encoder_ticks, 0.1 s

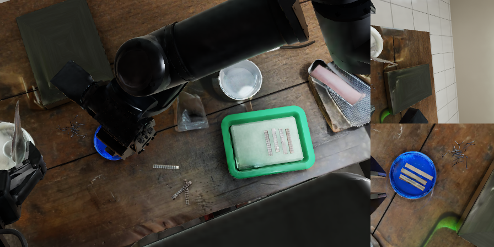R joints 105 -173 -70 -80 -146 36 -60, 336 51 57, 2 -1 -100, 49 -87 1, 21. L joints 23 13 13 -161 31 82 10, 354 237 224, 81 -9 -58, -13 -99 -3, 107. Camera 147 20 853, 23 -9 -97, -35 -94 0
3245,84,1254,1134,388,2459,1369,21,2308,2191,2196,219,2395,2985,2158,107

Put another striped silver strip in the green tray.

3232,120,1266,1045,500,2570,1432,22,2308,2191,2196,219,2395,2985,2158,107
